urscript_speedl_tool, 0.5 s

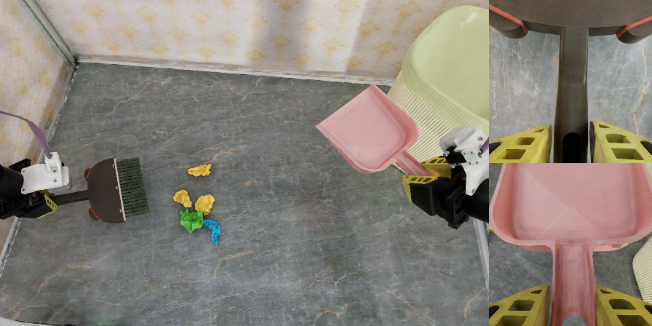R 272 472 178, -50 63 59, 78 3 62, 25. L -406 637 181, 22 97 0, 33 -8 -94, 23. Camera 757, 0 92 39, 100 0 0

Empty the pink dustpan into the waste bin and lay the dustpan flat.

speedl(in_tool([-0.061, -0.070, 0.082, 0.29, -0.07, -0.18]), a=5) # right
rq_move(255) # right
speedl(in_tool([0.000, 0.000, 0.000, 0.00, 0.00, 0.00]), a=5) # left
rq_move(255) # left
